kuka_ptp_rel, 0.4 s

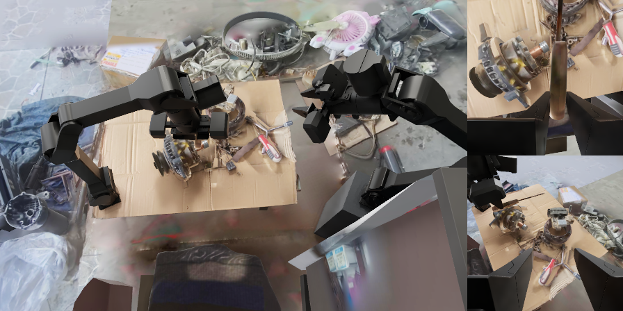R joints 1 62 83 -59 2 2, 132 -137 334, 36 69 -62, 89 -46 0, 43. L joints -7 92 96 -86 -1 -67, 99 114 217, 6 -13 -99, -7 -99 13, 13. Camera -282 12 990, 39 1 -92, 1 -100 -1

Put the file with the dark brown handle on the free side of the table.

R: GRIP(42.6)
L: PTP_REL {A1 18.41, A2 9.99, A3 -5.31, A4 3.02, A5 -5.25, A6 1.51}
L: GRIP(0.0)
